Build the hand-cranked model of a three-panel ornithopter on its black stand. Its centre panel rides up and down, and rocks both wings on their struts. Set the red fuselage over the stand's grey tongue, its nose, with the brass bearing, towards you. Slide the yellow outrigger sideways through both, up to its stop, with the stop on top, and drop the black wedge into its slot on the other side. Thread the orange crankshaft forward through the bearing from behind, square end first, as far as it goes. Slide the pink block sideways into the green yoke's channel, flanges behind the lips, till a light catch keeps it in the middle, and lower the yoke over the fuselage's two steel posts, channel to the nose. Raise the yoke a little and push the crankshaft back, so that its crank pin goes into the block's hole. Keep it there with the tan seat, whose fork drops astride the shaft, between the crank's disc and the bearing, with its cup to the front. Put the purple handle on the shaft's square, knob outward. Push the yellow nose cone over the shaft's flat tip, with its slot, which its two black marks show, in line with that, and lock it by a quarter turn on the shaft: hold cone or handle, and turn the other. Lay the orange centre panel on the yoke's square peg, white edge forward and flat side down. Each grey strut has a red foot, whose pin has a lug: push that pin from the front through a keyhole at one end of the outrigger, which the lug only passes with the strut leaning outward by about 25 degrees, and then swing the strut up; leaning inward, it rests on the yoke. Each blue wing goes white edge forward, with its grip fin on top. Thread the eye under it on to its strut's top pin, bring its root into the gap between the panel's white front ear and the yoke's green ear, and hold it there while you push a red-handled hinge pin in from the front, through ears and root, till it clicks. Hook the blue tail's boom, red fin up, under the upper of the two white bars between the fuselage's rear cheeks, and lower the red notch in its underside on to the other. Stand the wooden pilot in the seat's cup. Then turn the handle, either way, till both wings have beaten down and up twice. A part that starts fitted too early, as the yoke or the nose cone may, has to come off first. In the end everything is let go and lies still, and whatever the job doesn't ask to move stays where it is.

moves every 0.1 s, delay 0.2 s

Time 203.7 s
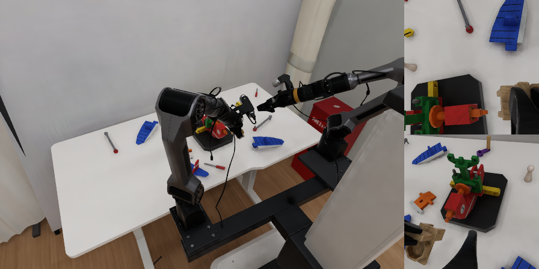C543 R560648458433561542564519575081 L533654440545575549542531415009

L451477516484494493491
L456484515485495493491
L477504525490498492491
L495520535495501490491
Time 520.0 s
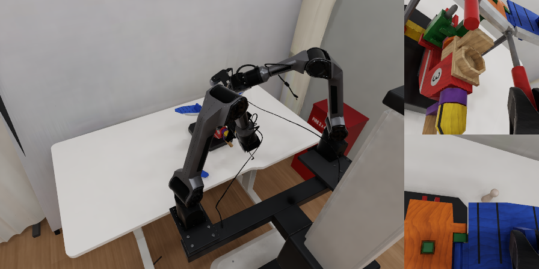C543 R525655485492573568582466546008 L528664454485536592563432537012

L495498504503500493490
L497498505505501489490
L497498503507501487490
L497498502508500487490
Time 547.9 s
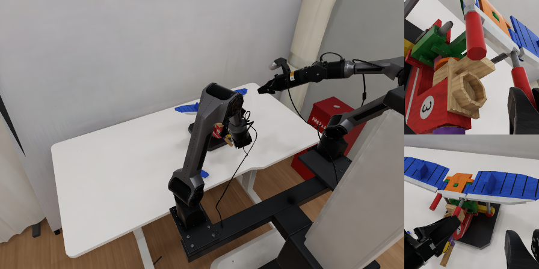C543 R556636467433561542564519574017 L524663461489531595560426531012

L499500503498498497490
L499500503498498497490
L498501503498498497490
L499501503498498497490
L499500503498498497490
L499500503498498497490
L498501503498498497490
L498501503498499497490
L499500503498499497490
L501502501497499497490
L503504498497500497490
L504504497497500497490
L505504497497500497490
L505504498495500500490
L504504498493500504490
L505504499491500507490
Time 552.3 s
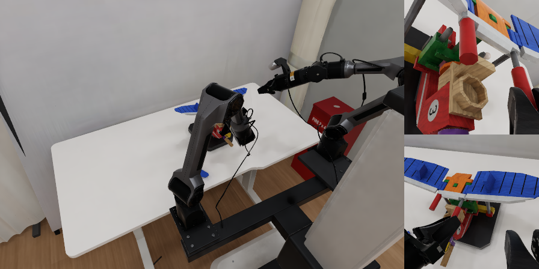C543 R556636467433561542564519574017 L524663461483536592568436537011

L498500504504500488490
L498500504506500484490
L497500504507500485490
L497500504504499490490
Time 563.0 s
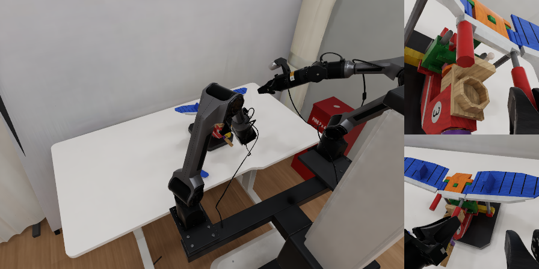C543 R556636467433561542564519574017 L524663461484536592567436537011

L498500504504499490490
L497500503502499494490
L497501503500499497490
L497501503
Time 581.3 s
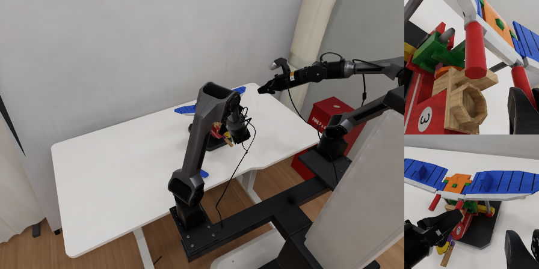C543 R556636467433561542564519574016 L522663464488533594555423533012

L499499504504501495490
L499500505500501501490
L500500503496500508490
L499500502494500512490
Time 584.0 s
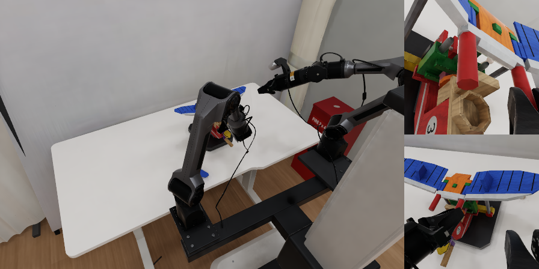C543 R556636467433561542564519574016 L521663465484537592565434538012

L498498503505500490490
L498499502503500495490
L499499502
L498499502
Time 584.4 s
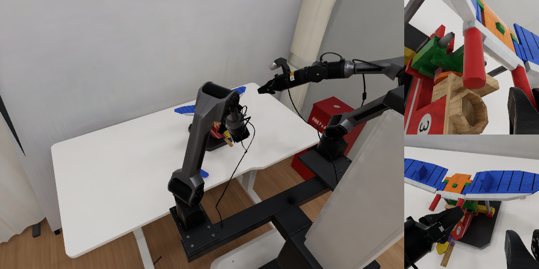C543 R556636467433561542564519574016 L521663465488534593558426535012

L498499502
L498499501
L498499501
L499499502
L499499502
L499499501
hold
L499499501
L499499501
L499499501501500500514
L499499501501500500509
L500500501501500500505
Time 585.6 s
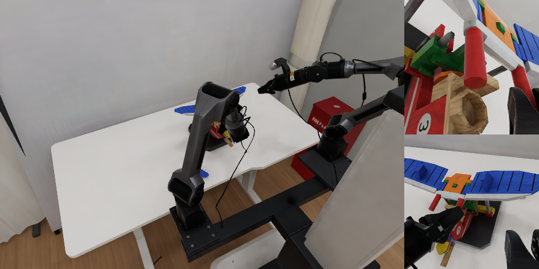C543 R556636467433561542564519574016 L520663465487533593557426534014

L514506496497504499500
L518508495496505499500
L516508495496505499500
L513507497497504499500
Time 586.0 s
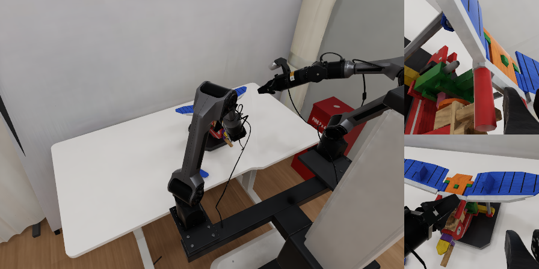C543 R556636467433561542564519574016 L516661467483530594556425534020

L508505498498502499500
L504503499
L502501500
hold
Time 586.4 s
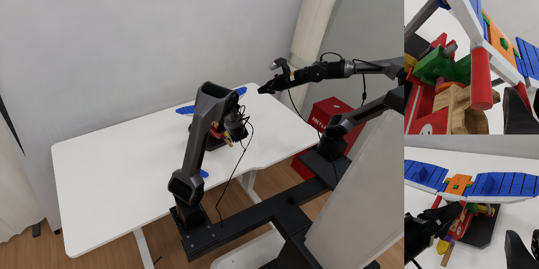C543 R556636467433561542564519574016 L519662466486532593557425535020

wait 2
L501499496
L503497491
L500489485500503501500
L495480480501505503500
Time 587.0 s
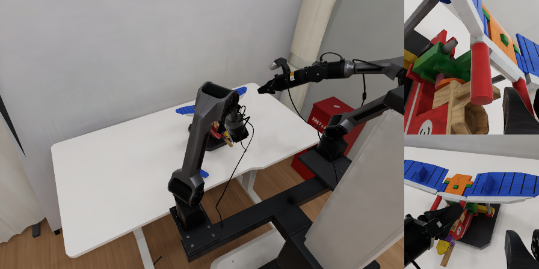C543 R556636467433561542564519574016 L520663465486533593557425535020

L484462481502511507500
L479450484503518511500
L474454486503521517500
L470463487504522521500
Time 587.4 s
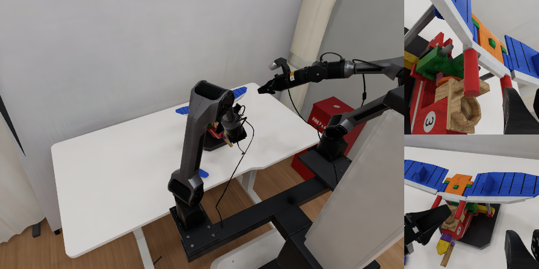C543 R556636467433561542564519574016 L517653459495532595563427528020

L474485489502521525500
L479500492501521526500
L482514491499521527500
L483521489498521526500
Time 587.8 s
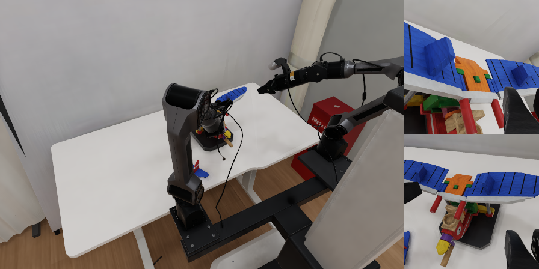C543 R556636467433561542564519574016 L508646457510531595582444510020

L483526483495520524500
L484530478493520523500
L483536472491520522500
L482538467490520521500
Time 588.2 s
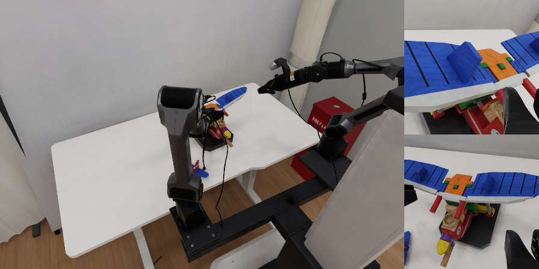C543 R556636467433561542564519574016 L503654453522540589595469491020

L481540460488521520500
L481543455486521519500
L482544448484521518500
L482544444483521517500
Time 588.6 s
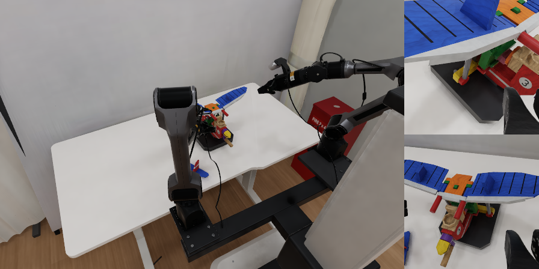C543 R556636467433561542564519574016 L496668440531559575594491468020

L483541441483520515500
L485539439483519513500
L489530449486515509500
L493522460489511506500
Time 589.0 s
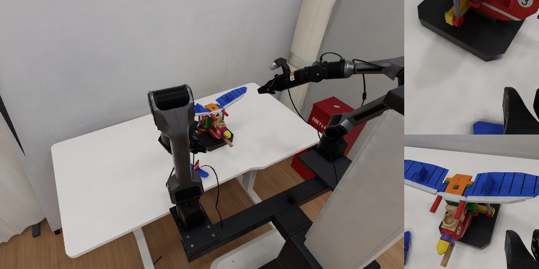C543 R556636467433561542564519574016 L491679424534574558587499450020

L497512476494506503500
L499507486496502501500
L500504492
L500503494
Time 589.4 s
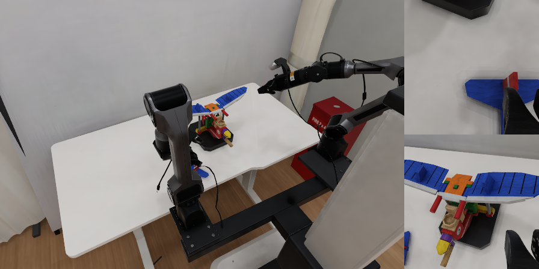C543 R556636467433561542564519574016 L489684416535580549582499442020

L500503494
L500503495
L500502496
L500501497
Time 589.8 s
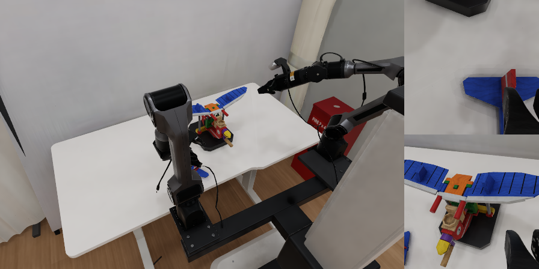C543 R556636467433561542564519574016 L489684415535580548581499442020

L500501498
hold
hold
hold
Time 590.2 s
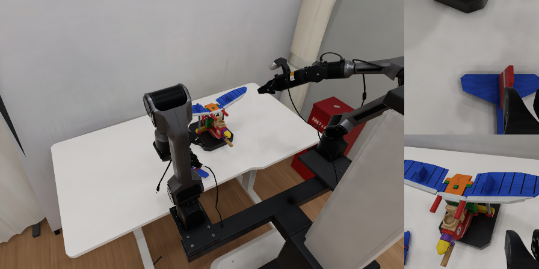C543 R556636467433561542564519574016 L489684414535581547582498442020

hold
L502505503
L504509506
L507517511
L510523516
L509522517
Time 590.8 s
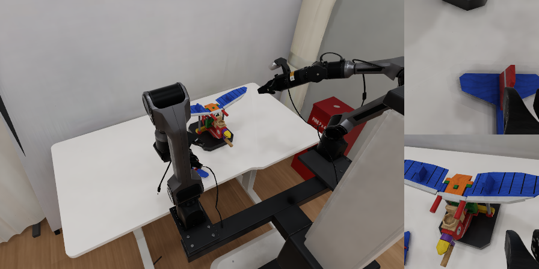C543 R556636467433561542564519574016 L490688415536581546582496443020

L508517519503500501500
L506509518505500501500
L504504516505500500500
L503500513505500500500
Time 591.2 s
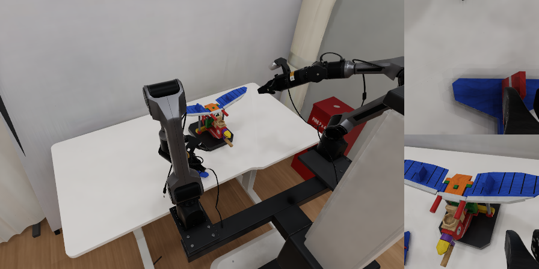C543 R556636467433561542564519574016 L493696417535583544583496444020

L502497511504501500500
L502496510504501500488
L502496509503501500488
L502496508503501500495
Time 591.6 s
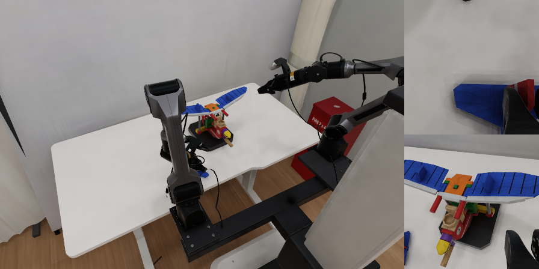C543 R556636467433561542564519574016 L493697419534582546583496444013

L502496508503501500500
L501496506
L501497505
L501498503502500500493
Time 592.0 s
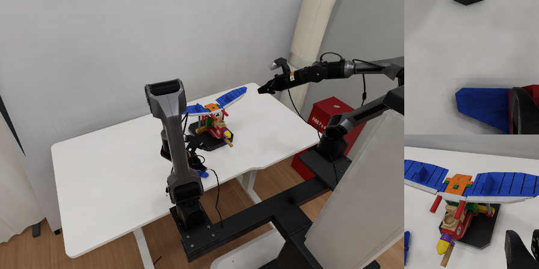C543 R556636467433561542564519574016 L494696420535582546582497443007

L500498502501500500493
L500499501501500500495
hold
hold
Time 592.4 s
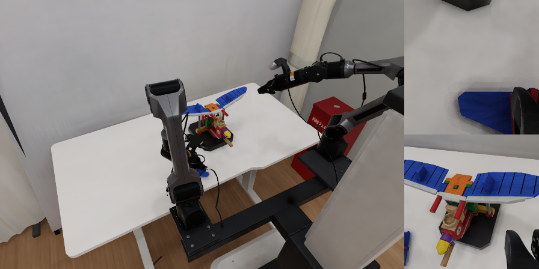C543 R556636467433561542564519574016 L494696421535581547583498444005

hold
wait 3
L501494499
L501489500
L496481502499498500496
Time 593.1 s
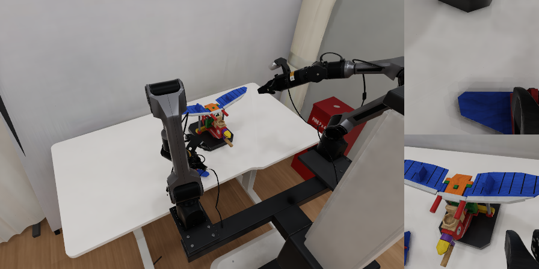C543 R556636467433561542564519574016 L494695421535580548582499443005

L491477503497496501496
L473481514496488503496
L457487523495480506496
L442492529495472507496
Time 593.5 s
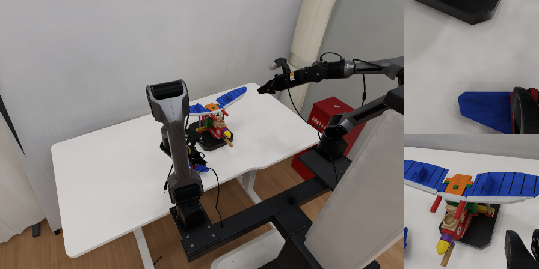C543 R556636467433561542564519574016 L492688423533580549584499446005

L435493531495468507496
L432491529496466507496
L430488526497465506496
L431487521499464505496
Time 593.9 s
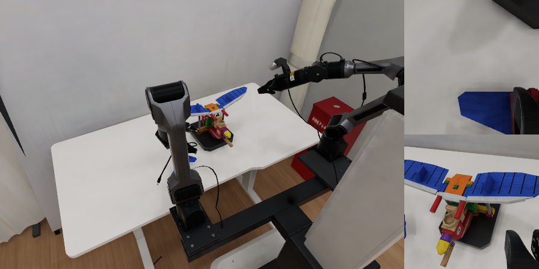C543 R556636467433561542564519574016 L473685434511584553597504474005

L432485518500464505496
L433484513500465504496
L434483510501465504496
L437481506502465503496
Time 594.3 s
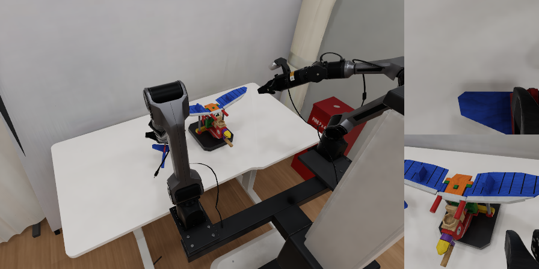C543 R556636467433561542564519574016 L452680443485583554599509513005

L438479503504464503496
L439477499505464503496
L439474497506464504496
L442472494507465504496
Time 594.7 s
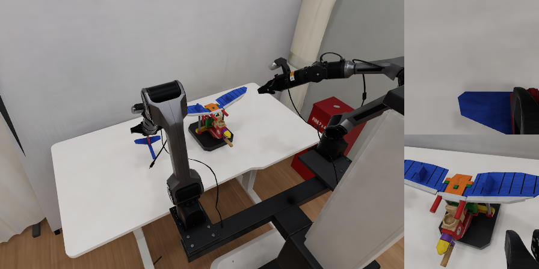C543 R556636467433561542564519574016 L432672446464580548587510548005

L443472490508464504496
L446471487509464503496
L448470485510465503496
L457472489509469503496
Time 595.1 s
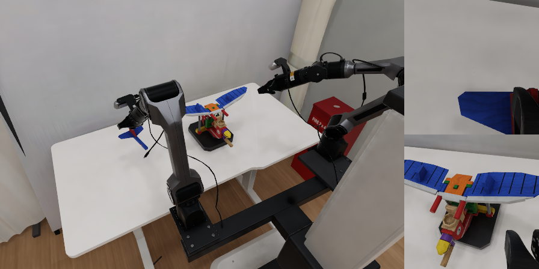C543 R556636467433561542564519574016 L415663445445574540564506576005

L465474494509473503496
L485483514507485503496
L504490533505495503496
L523497550502504503496
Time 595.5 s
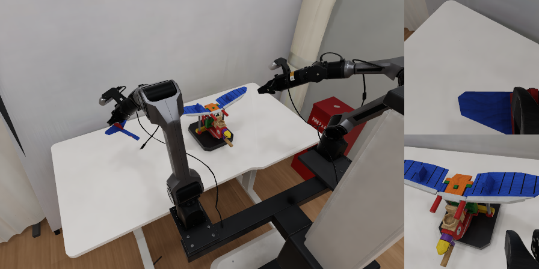C543 R556636467433561542564519574016 L404654445433568530540498592005

L533499558501509503496
L539500558501511503496
L541500556501511504496
L545501553501511504496
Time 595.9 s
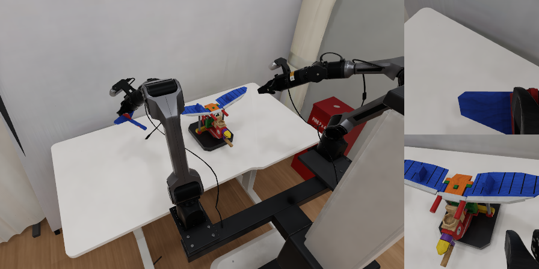C543 R556636467433561542564519574016 L415654464436566540550496587005

L547501551501511504496
L550501547501511504496
L552501545501510504496
L554501542501510504496
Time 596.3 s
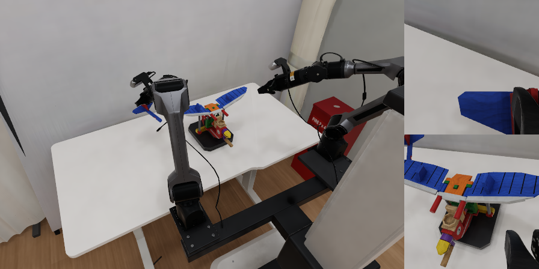C543 R556636467433561542564519574016 L432656483442564551563495578005

L556501539501511504496
L559501535502511504496
L561502532502510504496
L563503529502510504496
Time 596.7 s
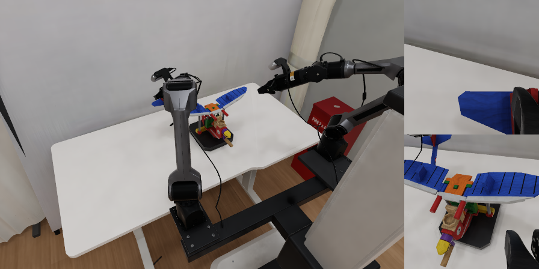C543 R556636467433561542564519574016 L453658497450562560574494567005

L564502527502510504496
L560504522502509504496
L555504518502508504496
L537505511502505503496
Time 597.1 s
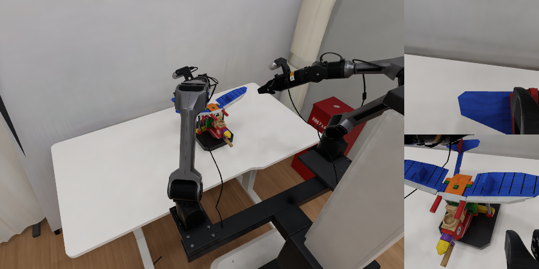C543 R556636467433561542564519574016 L477661507458560568583494556005

L520504506502502503496
L505501502501499503496
L498497502501498502496
L496495501501497502496
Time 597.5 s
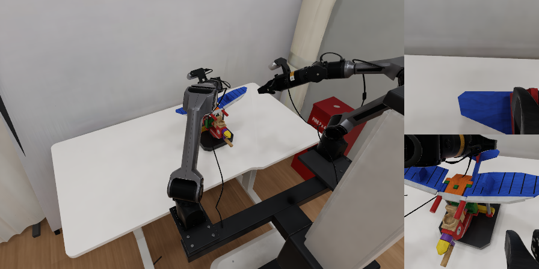C543 R556636467433561542564519574016 L488664509462559571587495550005

L496494500501498502496
L495496500501497502496
L496496499501498502496
L497496500
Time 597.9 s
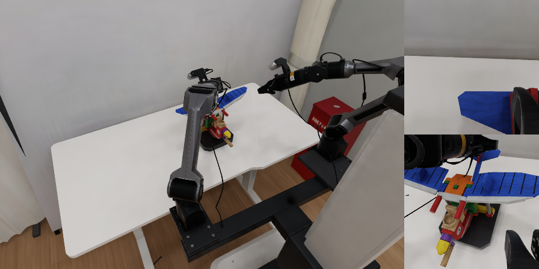C543 R556636467433561542564519574016 L488664510462559571586495550005

L498497500
L499498500
hold
hold
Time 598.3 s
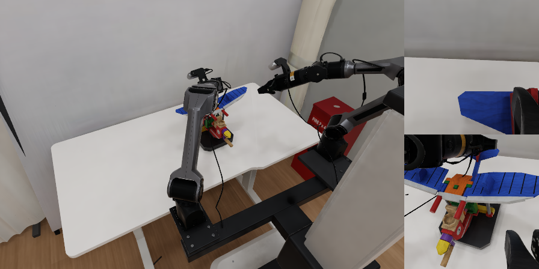C543 R556636467433561542564519574016 L487663510460558571586496551005

hold
hold
L502499499501500501496
L505498498501501502496
L504500498
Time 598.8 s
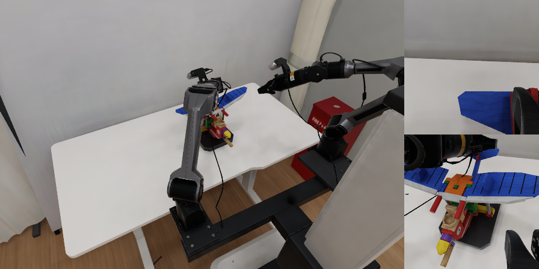C543 R556636467433561542564519574016 L487663510460557572586496551005

L503503498
L500504498
L499504498
L499505498
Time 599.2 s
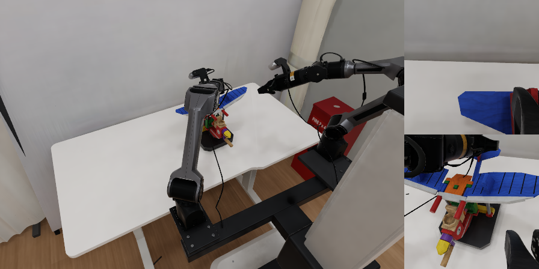C543 R556636467433561542564519574016 L488662510460556573586497550005

L499505498
L498506498
L497507498
L497507499
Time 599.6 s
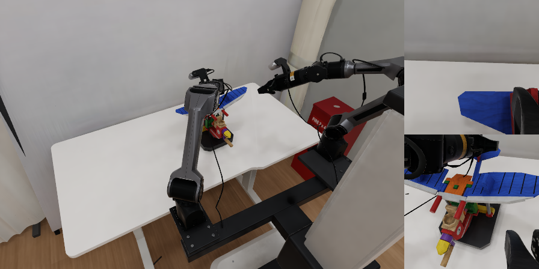C543 R556636467433561542564519574016 L488663510459555573586497550005

L497507499
L497509499
L497512499
L498512499
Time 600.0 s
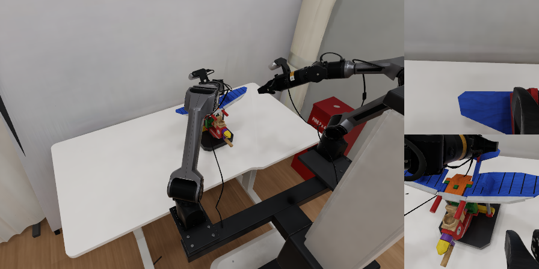C543 R556636467433561542564519574016 L488663509459555573586497551005

L498511499
L498511499
L498511499
L498511499
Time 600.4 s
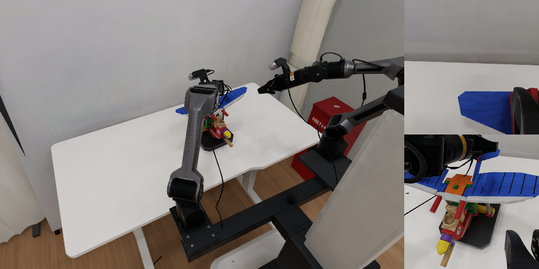C543 R556636467433561542564519574016 L488663510459554573586497551005

L498511499
L498510499
L498509498
L498509498
L499508498
L499507498
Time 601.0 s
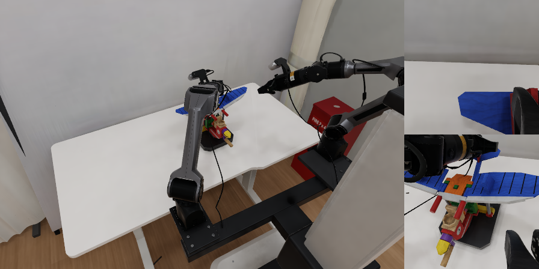C543 R556636467433561542564519574016 L488663510460555574586496550005

L500506498
L500506498
L500505498
L500505498
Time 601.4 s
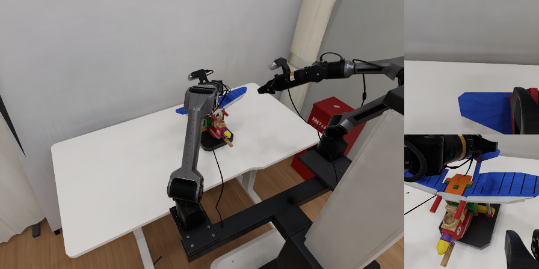C543 R556636467433561542564519574016 L487664510460555573586496550005

L500505498
L500504498
L500504498
L500504499
L500504499
L500503499
L501502499
L499492501
L496479504504499501496
L496479504504499501496
L496481504504499501496
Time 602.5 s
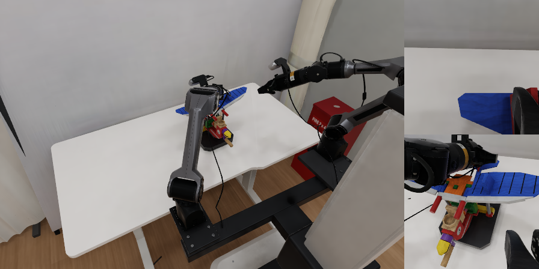C543 R556636467433561542564519574016 L488671508461558571587498550005

L497482504503499501496
L497483503503499501496
L498485503503499501496
L498488503
L498489503
L499490503
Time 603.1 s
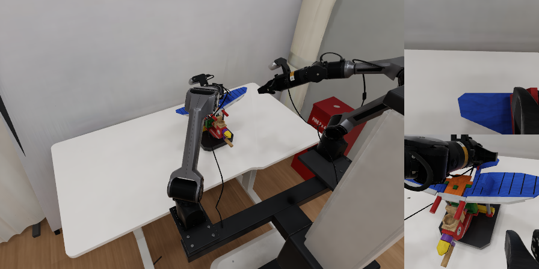C543 R556636467433561542564519574016 L488670508460558571586498550005

L499490503
L500492502
hold
L504512499
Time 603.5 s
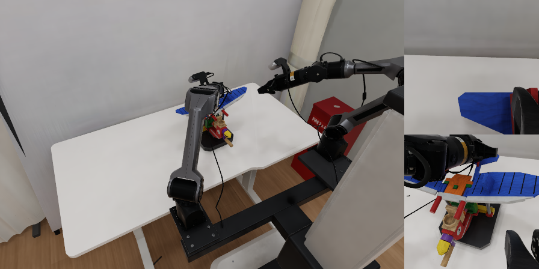C543 R556636467433561542564519574016 L487663510458554573586498551005

L505516498497501498496
L506516498498501498496
L506515499498501498496
L506512499498501498496
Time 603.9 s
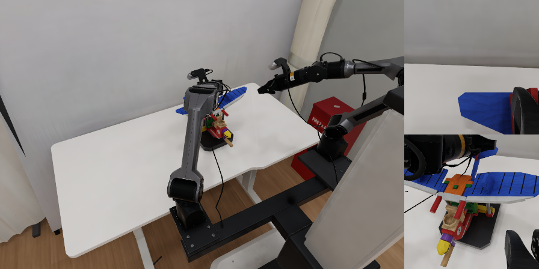C543 R556636467433561542564519574016 L486663510457554573586498552005

L505509499
L505508499
L505504499
L506499499
L506496499
L506492499
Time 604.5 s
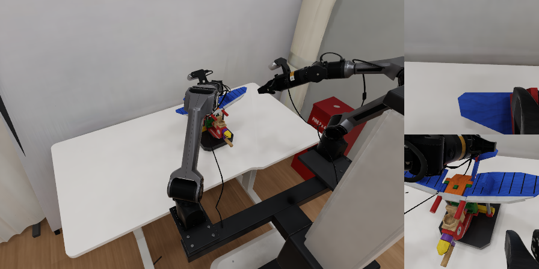C543 R556636467433561542564519574016 L486664509458555572586498552005

L506489499
L505487500
L504487501
L503488501
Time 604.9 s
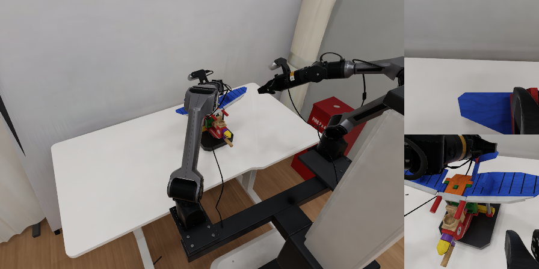C543 R556636467433561542564519574016 L487664509459557571586498551005

L502489501
L502491501
L502491501
L502490501
L502490501
L501490501
L500491501
